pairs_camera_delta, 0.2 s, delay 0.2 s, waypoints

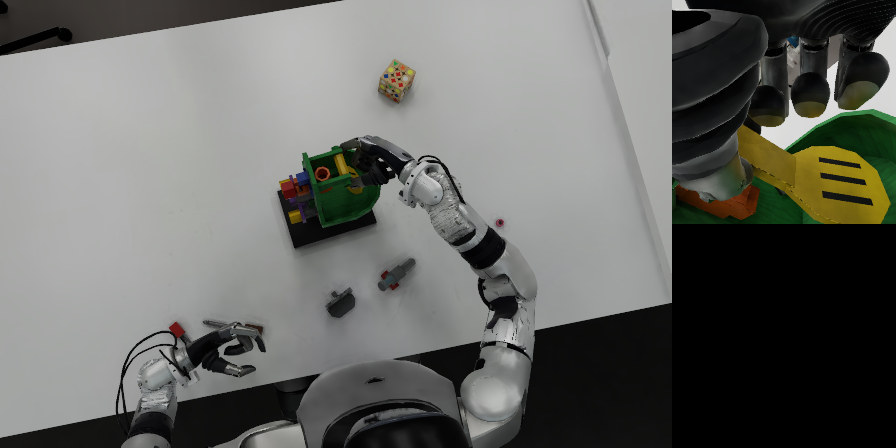R 11 -85 718, -79 39 47, 32 92 -22, 21, tips -7 -81 132, -9 -116 132, 2 -77 89, 16 -82 84, 33 -86 75. L -128 218 699, 89 41 -20, 45 -84 29, 25, tips -5 77 133, -7 115 132, 3 80 84, 18 83 80, 32 84 73. Camera 864, 0 -24 -97

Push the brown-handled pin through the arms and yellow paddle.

R: position x=+0 y=+0 z=+0 rotation rx=+0.0 ry=-0.1 rz=+0.1 grip=-17 thumb thumb_x=+0 thumb_y=+0 thumb_z=+0 ring ring_x=+0 ring_y=+0 ring_z=+0 | L: position x=-20 y=+10 z=+11 rotation rx=+5.5 ry=-11.9 rz=+0.5 grip=+7 thumb thumb_x=+0 thumb_y=-1 thumb_z=+0 index index_x=+0 index_y=+0 index_z=+0 ring ring_x=+0 ring_y=+0 ring_z=+0
